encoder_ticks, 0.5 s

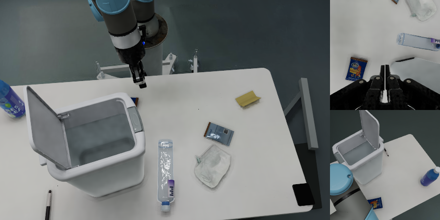R joints 128 -82 -113 -63 97 -83, 436 209 254, 10 24 -97, 84 50 21, 4. Camera 849 441 979, -43 -16 -89, -37 93 1
3501,1120,767,1332,3153,1099,4

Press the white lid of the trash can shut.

3454,1159,771,1290,3179,980,0
